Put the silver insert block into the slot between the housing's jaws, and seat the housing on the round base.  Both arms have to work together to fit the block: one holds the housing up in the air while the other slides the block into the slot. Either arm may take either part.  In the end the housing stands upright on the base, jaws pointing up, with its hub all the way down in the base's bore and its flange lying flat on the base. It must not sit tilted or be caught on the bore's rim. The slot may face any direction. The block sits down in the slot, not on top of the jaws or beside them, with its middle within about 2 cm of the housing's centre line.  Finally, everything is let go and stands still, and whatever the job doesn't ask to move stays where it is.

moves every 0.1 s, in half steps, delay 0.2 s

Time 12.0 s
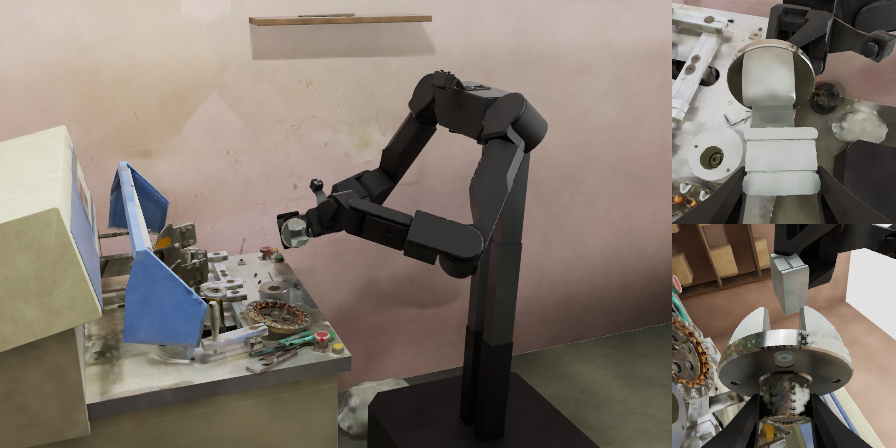C521 R465675689506475403479405523030e520667784 L481667670459565564584499555042e567649604

R497456495490500509490 L496488499
R497456495490500509490 L496488499
R497456495489500507490 L496488499
R497458495491498506490 L496488499
R497458495491498506490 L496490499
R495456495490500509490 L496494501
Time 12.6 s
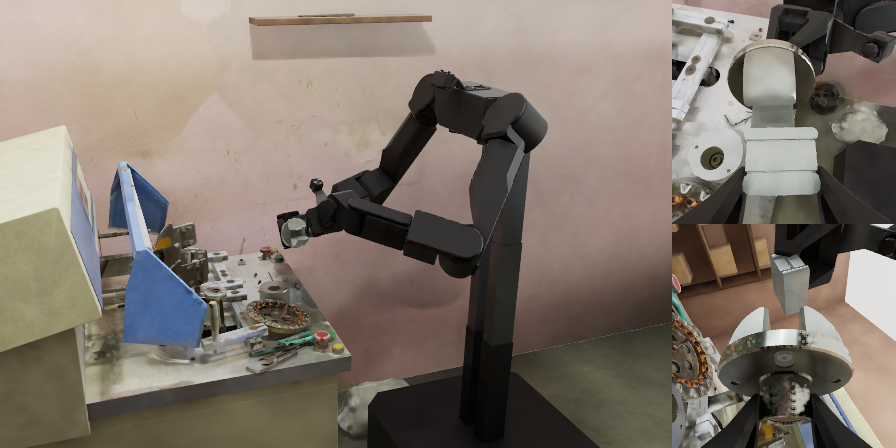C521 R465675689506475403480405523030e520667784 L481667670459565564584499555042e567649604

R495456495490500509490
R494456493492500508490
R494458493491500506490
R495456495491500506490
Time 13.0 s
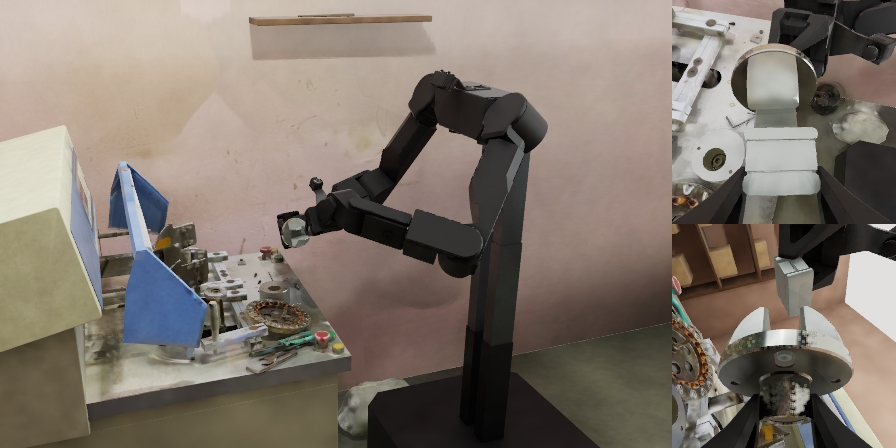C521 R465675689507475403480405523030e520667784 L481666670458564564584500554042e567649604

R495456495490500509490
R495456495490500509490
R495456495490500509490
R494458493491500506490
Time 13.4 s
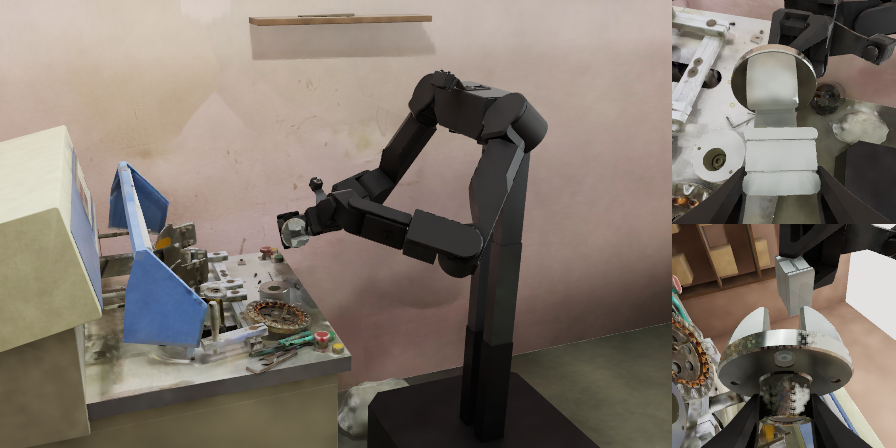C521 R465675689506475403480405523030e520667784 L480666669458564564584500554042e567649604

R495458495491500506490
R495456495489500507490 L494510508504496499490
R495456495490500509490 L488520516508492498490
R495456495490500509490 L487526522505492497490
